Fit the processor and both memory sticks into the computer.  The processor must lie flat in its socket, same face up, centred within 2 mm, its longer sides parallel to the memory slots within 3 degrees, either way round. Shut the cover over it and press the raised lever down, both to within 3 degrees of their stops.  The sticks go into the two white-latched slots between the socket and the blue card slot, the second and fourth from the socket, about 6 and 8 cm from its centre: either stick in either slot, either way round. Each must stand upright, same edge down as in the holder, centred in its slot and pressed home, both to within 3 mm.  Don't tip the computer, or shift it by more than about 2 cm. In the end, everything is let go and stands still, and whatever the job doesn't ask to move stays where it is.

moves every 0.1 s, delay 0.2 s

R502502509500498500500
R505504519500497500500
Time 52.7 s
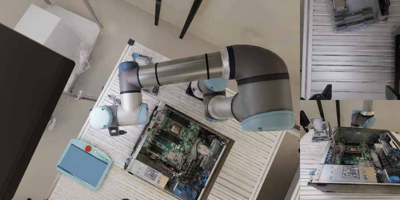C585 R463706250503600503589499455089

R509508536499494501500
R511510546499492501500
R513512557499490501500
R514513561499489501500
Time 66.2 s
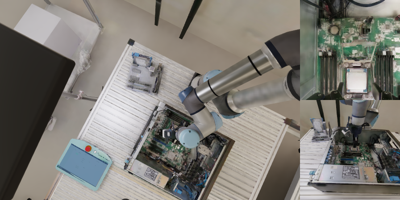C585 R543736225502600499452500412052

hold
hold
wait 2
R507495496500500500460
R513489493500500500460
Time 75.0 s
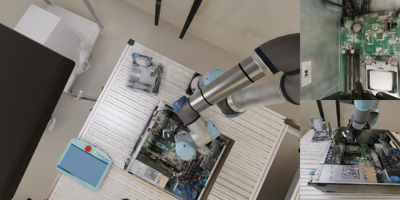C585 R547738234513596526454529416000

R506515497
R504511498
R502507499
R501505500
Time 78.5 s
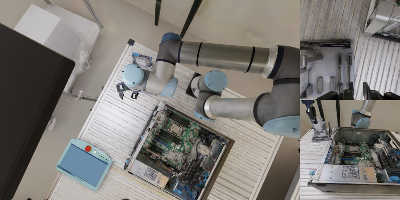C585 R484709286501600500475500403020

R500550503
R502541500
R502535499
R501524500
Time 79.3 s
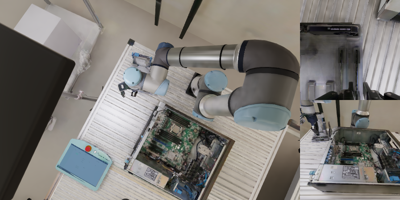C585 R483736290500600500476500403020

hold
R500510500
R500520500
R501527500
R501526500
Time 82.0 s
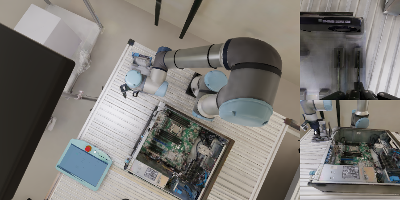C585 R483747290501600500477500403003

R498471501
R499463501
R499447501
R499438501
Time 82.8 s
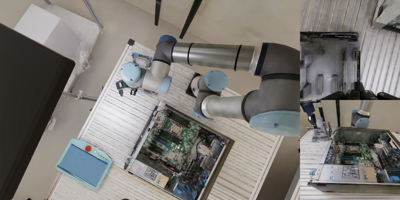C585 R483716289501600500477500403003

R534475443500506500497
R536488439500506500497
R539499435500506501497
R538499435500506500497
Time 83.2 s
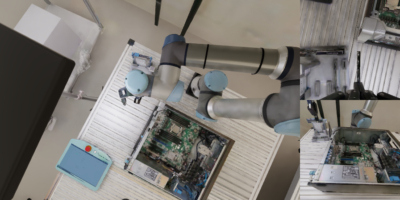C585 R492701274501600500472500404003

R539499435500506500497
R539499435500506500497
R539500436500506500497
R538500436500506500497
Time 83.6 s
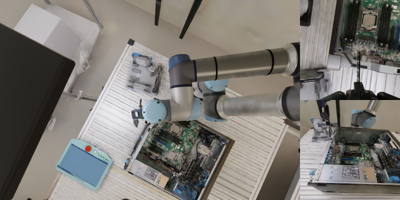C585 R506700251501600500465500406003

R538501435500506500497
R538502435500506501497
R535519441500506500497
R531534447500505500497
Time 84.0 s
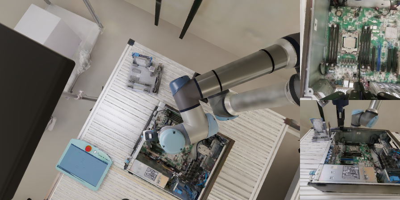C585 R521701227501600500458500409003

R520552467500503500497
R511559481
R503558496
R501552498
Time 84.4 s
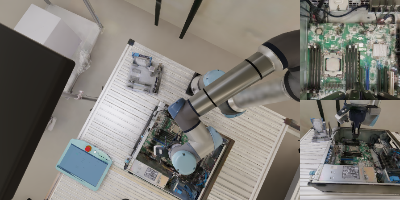C585 R531714210500600500453500412003

R500541500
R500535500
R500524500
R500518500
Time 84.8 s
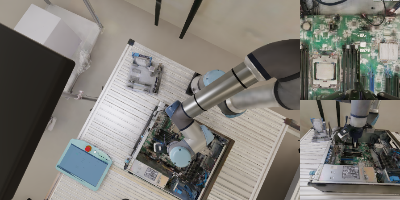C585 R531733209500600500453500412003

R500508500
R500503500
hold
hold
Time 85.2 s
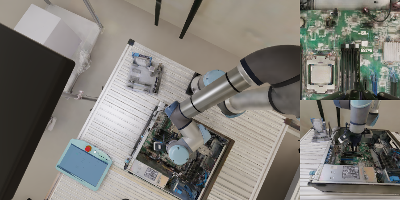C585 R531739209500600500453500412003

R501500500501500501497
R501501500501500502497
R501502499501500503497
R500503500
R500502500
hold
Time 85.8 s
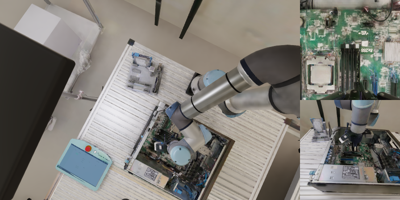C585 R531739209498600501453500412003

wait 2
R500502500
R500503500
R500504500
R500503500
R500504500
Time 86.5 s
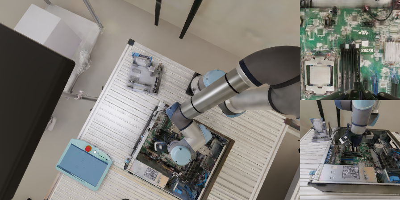C585 R531740209498600501453500412003

R501504500
R501504500
R500504500
R500504500
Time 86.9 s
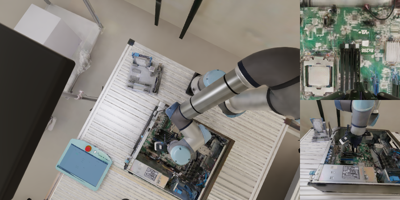C585 R531741209498600501453500412003

R501504500
R501502500
R502501499
R502501500
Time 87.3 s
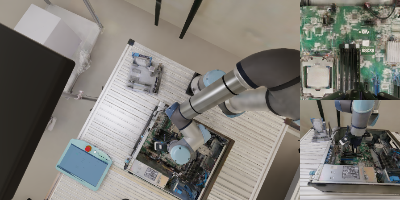C585 R531743209498600501453500412003

R501501500500500498498
R500502500499500497497
R500502500499500497498
R500502500
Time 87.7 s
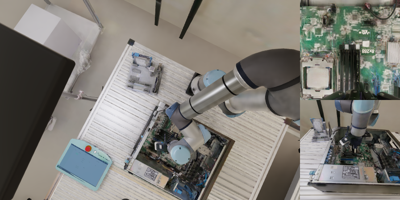C585 R532743209499600501453500412003

R500502501
hold
hold
hold
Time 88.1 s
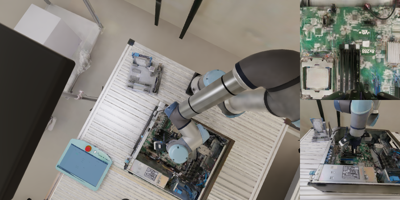C585 R532743209500600500453500412003

hold
hold
hold
R500501500
R500502500
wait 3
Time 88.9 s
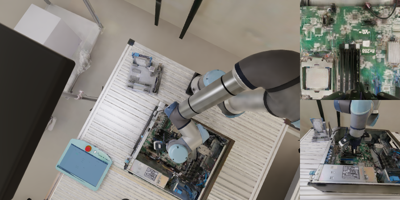C585 R531744209500600500453500412003

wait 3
R500500500500500499514
R500500500500500499509
R500500500500500499509
hold
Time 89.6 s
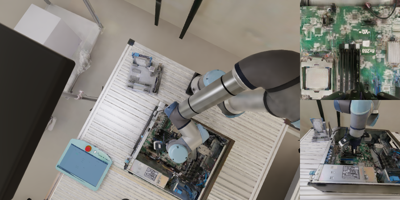C585 R532744209501600500453500412008

hold
hold
hold
hold
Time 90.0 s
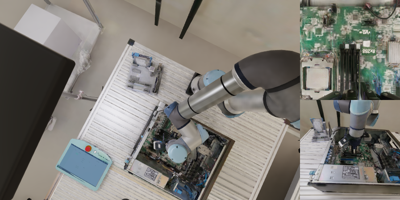C585 R532744209501600500453500412011

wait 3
R500493500
R500486500
R500472506500500501509
R501464511500500501509
R500452521500500501508
R500446527
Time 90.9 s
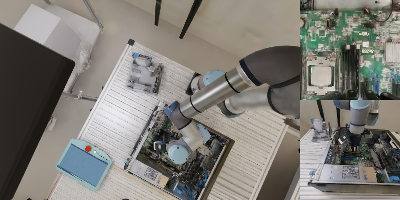C585 R532738210501600500453500412016

R498441535
R497441538
R489450546500499500500
R482459551500497500500
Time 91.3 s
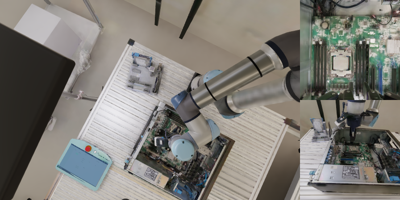C585 R531718220501600500453500412020

R471476557500496500500
R466486558500495501500
R462496559500494501500
R463499559501494500500
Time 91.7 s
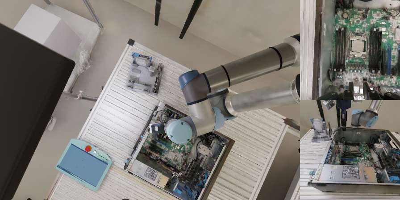C585 R524704239501600499456500410020

R462501559501494499500
R461501559500494500500
R460500559500494500500
R461500558500494500500
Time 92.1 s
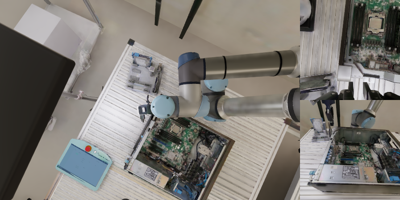C585 R509704261500600500463500407020

R461501559500494500500
R461502559500494500500
R464515555500494500500
R467527550500494500500
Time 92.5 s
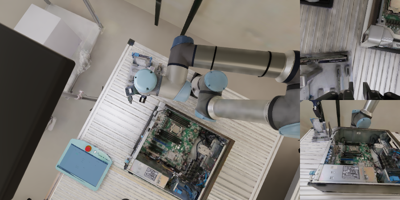C585 R495704282500600500471500404020

R480545533500497500500
R491553518
R500553503
R502547501
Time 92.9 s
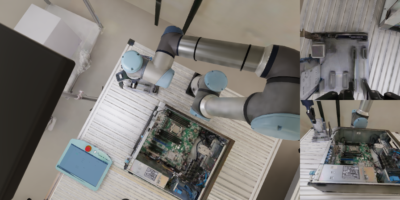C585 R484715298500600500476500403020

R503538499
R503533499
R502523499
R502518499
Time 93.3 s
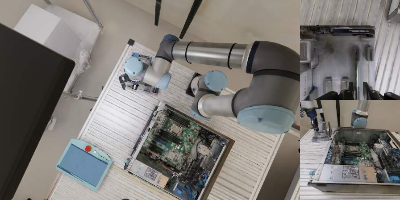C585 R484731299500600500476500403020

R502509499
R502504499
hold
hold
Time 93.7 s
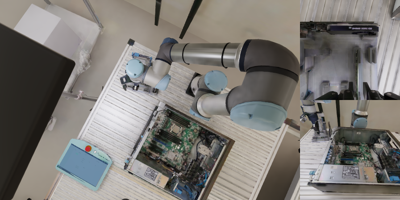C585 R485737298500600500476500403020

R501511499
R501521498500499499500
R501528499
R501526499
R501520500
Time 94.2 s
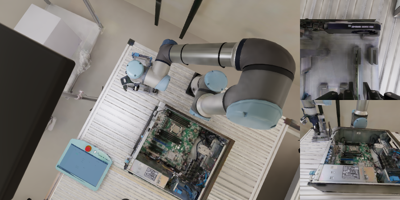C585 R485741298500600500476500403020

R501515500
R501508500500500500480
R501504500500500500480
R501501500500500500481
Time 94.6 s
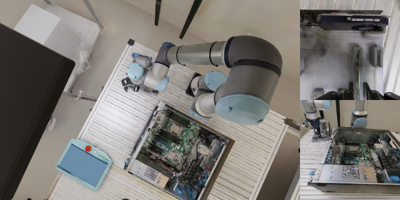C585 R485748298501600500477500403020

hold
hold
hold
hold
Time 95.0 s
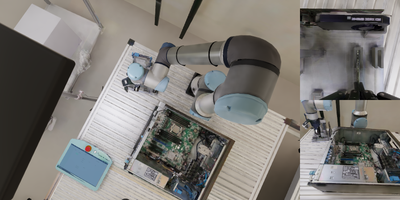C585 R485749298501600500477500403003

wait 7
R500498500
R500495500
R500491500
R499488500
R499484500
R499481500
R499472500
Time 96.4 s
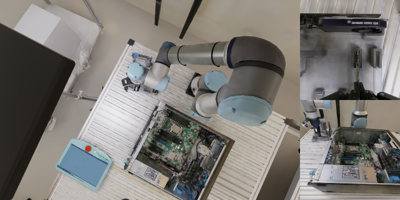C585 R485746298501600500477500403003

R499466500
R499451501
R499442501
R499432500
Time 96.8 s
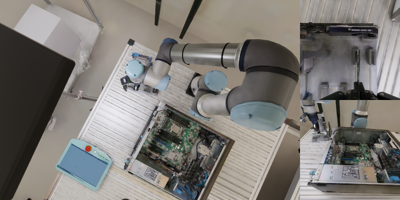C585 R485735298501600500477500403003

R500430498
R510437482501501500497
R518446467501503500497
R529469449500504500497
